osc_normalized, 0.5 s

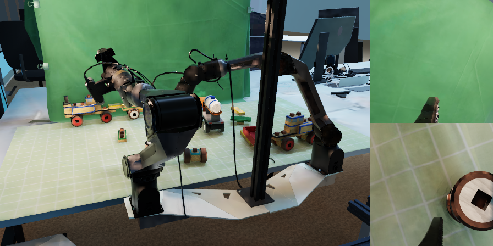R 206 197 113, 16 46 -87, 95 -31 0, 78. L 262 350 339, 96 20 21, -28 35 90, 72. Camera -689 424 499, 88 -31 -36, -33 -94 0

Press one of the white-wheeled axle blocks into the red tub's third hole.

[0.001, 0.000, -0.002, 0.000, 0.000, 0.000, -0.57, -0.003, 0.001, -0.003, -0.006, 0.001, 0.000, -0.47]
